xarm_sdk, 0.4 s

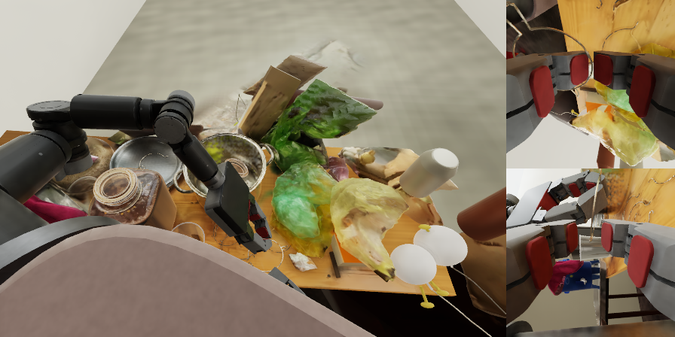R 188 45 148, 31 95 -7, -3 -7 -100, 38. L 269 99 110, 1 -52 -85, 88 41 -25, 7. Base. Head 29 56. Camera 71 39 793, 49 26 -83, 48 -88 1
right.set_servo_cartesian([187.6, 45.0, 148.0, -94.1, 0.3, -18.4])
right.set_gripper_position(305)
left.set_servo_cartesian([268.8, 99.0, 109.9, -163.9, 27.4, 122.6])
left.set_gripper_position(58)
base.move(0.0, 0.0, 0.0)
head.move(28.6, 56.1)

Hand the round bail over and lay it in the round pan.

right.set_servo_cartesian([191.9, -34.3, 152.8, -93.6, 0.0, -18.6])
right.set_gripper_position(697)
left.set_servo_cartesian([268.8, 98.9, 109.9, -164.0, 27.4, 122.6])
left.set_gripper_position(52)
base.move(-0.1, 0.1, 0.0)
